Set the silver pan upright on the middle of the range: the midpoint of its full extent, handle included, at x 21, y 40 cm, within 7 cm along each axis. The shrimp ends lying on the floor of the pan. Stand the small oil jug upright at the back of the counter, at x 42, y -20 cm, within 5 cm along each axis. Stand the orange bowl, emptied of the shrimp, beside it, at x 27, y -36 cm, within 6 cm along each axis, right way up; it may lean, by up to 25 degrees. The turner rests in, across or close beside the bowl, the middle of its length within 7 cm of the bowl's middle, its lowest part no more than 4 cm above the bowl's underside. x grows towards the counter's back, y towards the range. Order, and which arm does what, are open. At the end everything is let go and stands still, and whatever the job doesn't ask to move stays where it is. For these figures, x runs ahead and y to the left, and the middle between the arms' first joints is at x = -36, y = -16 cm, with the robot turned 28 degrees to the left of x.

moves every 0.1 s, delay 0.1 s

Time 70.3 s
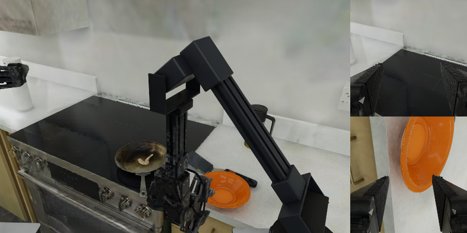C528 R526640389541558570528419551048 L403544404497504600600500503066

hold
hold
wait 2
R505508507500500500480
R509514514500501500480
R507512514500501500488
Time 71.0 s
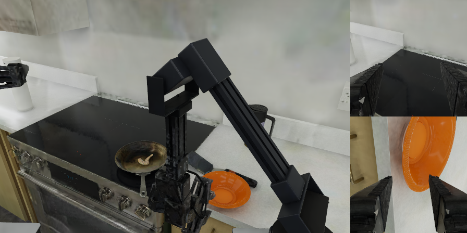C528 R527642389541558570527419552035 L403544404497504600600500503066

R505511516
R502511516
R502511517
R502509516
R500507513
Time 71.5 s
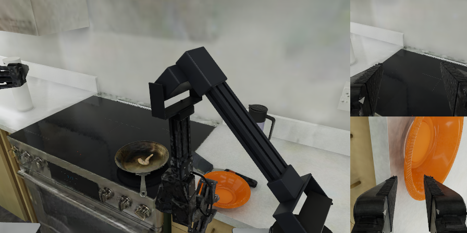C528 R531647394542558569526419552029 L403544404497504600600500503066

R499506512
R499506511
R500505511
R500505511
R500504511
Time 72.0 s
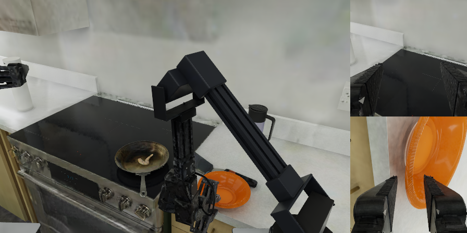C528 R533650397542559569526419553029 L403544404497504600600500503066

R498503509
R498501507
R497500505
R497499506
R497499505
R496499505
